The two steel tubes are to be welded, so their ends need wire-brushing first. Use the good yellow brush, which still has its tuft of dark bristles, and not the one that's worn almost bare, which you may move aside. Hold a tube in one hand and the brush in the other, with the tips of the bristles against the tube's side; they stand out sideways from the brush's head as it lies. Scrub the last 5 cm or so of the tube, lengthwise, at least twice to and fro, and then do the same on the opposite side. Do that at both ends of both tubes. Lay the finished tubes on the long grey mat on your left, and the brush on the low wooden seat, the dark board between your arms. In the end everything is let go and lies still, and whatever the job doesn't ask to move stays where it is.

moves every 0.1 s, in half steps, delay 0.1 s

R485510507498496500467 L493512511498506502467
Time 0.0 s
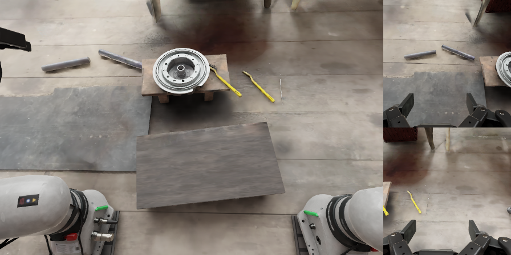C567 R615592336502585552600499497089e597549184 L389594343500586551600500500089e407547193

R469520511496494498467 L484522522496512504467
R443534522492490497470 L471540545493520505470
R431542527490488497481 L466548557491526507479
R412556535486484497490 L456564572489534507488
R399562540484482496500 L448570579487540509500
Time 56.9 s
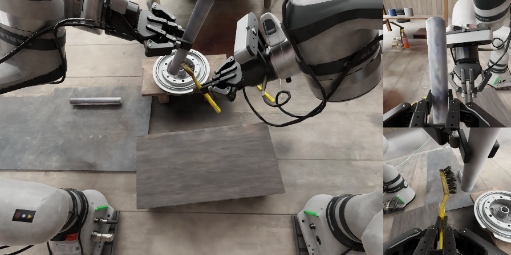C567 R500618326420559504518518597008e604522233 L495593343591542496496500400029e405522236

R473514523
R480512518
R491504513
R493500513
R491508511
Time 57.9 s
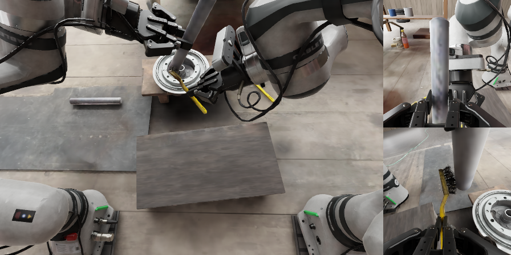C567 R491631331420560504517518597008e593520248 L495593343591542496496500400029e405522237

R497498508
R508480505
R520458504
R528444503
R524452502
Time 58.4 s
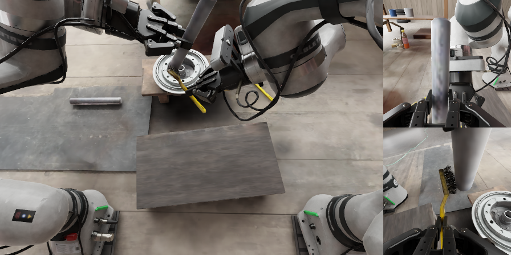C567 R492627331420559504518517597008e593520248 L495593343591542497496500400029e405522237

R518466502
R504498504
R495516506
R485538507
R477550508
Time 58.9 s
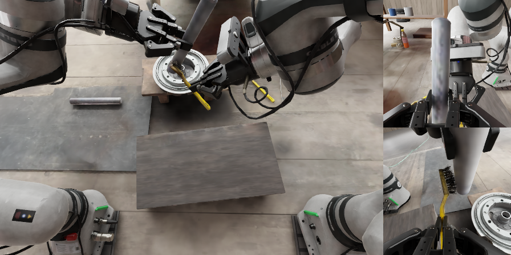C567 R493626331420559504517518597008e595520245 L495594343591542496496500400029e405522236

R479540508
R483526508
R499498506
R508482505
R520458504
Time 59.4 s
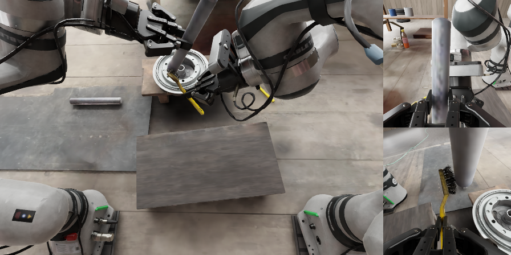C567 R491631331420559504517517597008e592521250 L495593343591542496496500400029e405522236

R526444503
R524452502
R518466502
R504498504
R495514506
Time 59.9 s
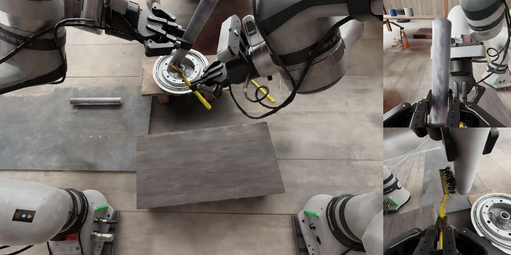C567 R495622331420559504517517597008e596520245 L495593343591542496496500400029e405522236

R485536508
R477548510
R479542508
R485530507
R499498506
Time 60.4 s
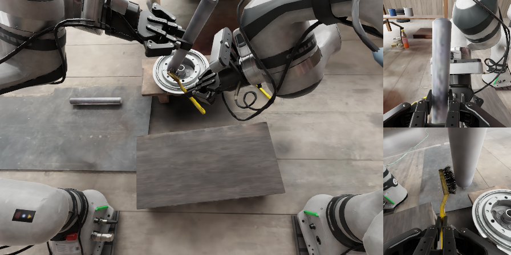C567 R491631332420559504517518597008e592521250 L495594343591542496496500400029e405522236

R508480505
R518456504
R526446501
R524452502
R520466502
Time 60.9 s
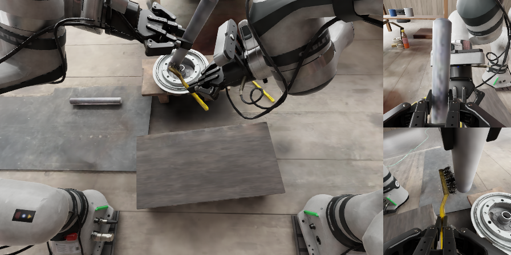C567 R494623331420559504518517597008e596520245 L495593343591542496496500400029e405522236

R513486495
R511494489
R530508485
R546520485 L500496502
R558524486 L500498502486492501490
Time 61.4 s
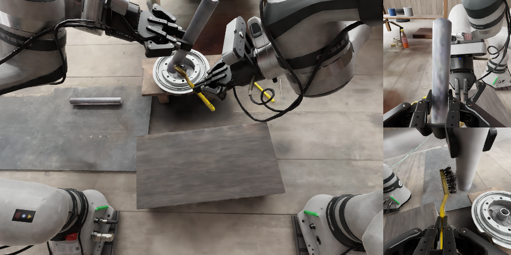C567 R500624329420560504518517597008e600521240 L495594343591542496496500400029e405522236

R556520488 L500498502472486501490
R541514490 L500498502454478501490
R531512491 L500498502439470502490
R513504495 L500498500423464504490
R504500498 L500498500411458503490
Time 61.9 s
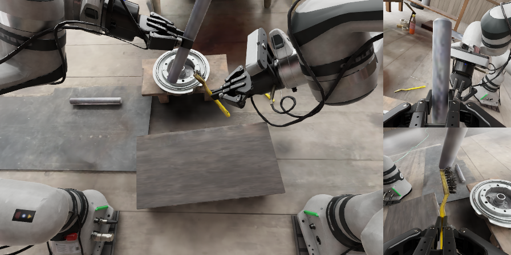C567 R509628327420559505518517597008e602521236 L495594343591542497515460410029e405522236

R500496500 L500498500407458504490
L500498500407458502490
R500500500 L500498500407458504490
L500498502407456504490
R500504500 L502496500407456504490
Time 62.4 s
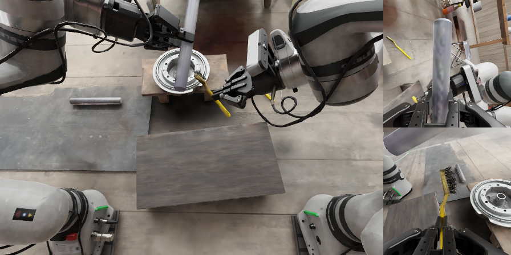C567 R509628326420559504518517597008e603521236 L495594343591542497541410484029e406522237

R498506500 L502496500407456502490
R496508502 L502496500407456502490
R496506502 L500498500407458502490
R496504502 L500498498407458504490
R496502502 L500498500409456505490
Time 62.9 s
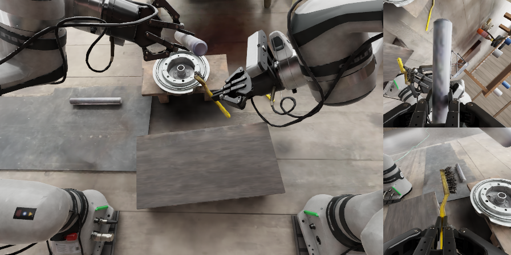C567 R509629326420559504518517597008e602521237 L495594342591542497531439573029e407522237

R474492503 L500498500419462504490
R451482505 L500496500431466503490
R437476508 L500498500452476501490
R441478508 L500498500468484501490
R457482508 L500498500484492500490
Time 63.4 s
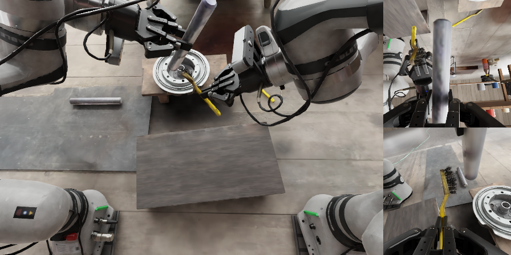C567 R499624327419559504517517597008e600521239 L495593342591542497504498600029e407522236

R467488505
R486496503
R494500501
hold
hold
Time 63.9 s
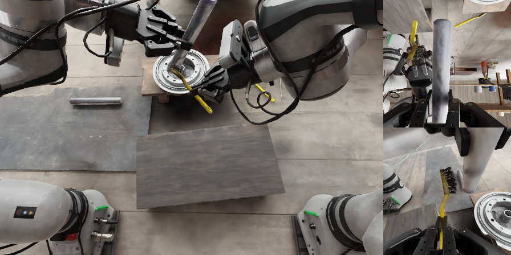C567 R495623328420559504518517597008e598521241 L495593342591542497503500600029e407522236

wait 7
R499498512
R500494524500502502493
R501494526
R503496514
R497508508
